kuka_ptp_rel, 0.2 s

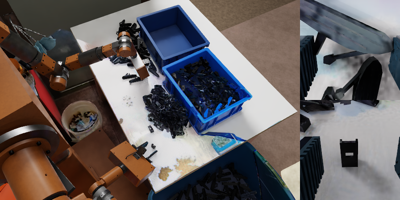R joints 64 -90 -99 -118 -5 32 2, 318 -205 48, 86 11 -50, 13 -99 0, 44. L joints -113 -107 122 -85 7 100 -20, 545 131 30, 24 -6 -97, -25 -97 0, 46. Camera 113 -465 988, 32 40 -86, 78 -63 0

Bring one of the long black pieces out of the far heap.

R: PTP_REL {A1 0.01, A2 0.02, A3 0.03, A4 0.09, A5 -0.03, A6 -0.05, A7 0.01}
R: GRIP(44.1)
L: PTP_REL {A1 -0.17, A2 -0.05, A3 -0.02, A4 -0.48, A5 -0.04, A6 0.65, A7 0.04}
L: GRIP(29.8)
